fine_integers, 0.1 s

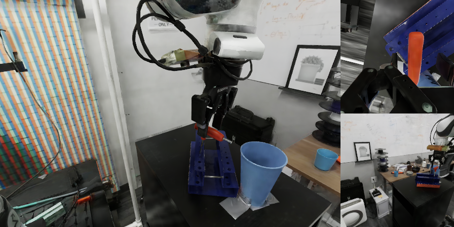R 458 -33 169, -10 8 -99, 96 27 -7, 58. Camera 219 -297 373, 42 81 -42, 88 -48 -4
45788,-3350,16852,-18261,-23963,-96,5778

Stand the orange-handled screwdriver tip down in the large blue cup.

45234,-2848,16369,-18170,-24051,-83,1734
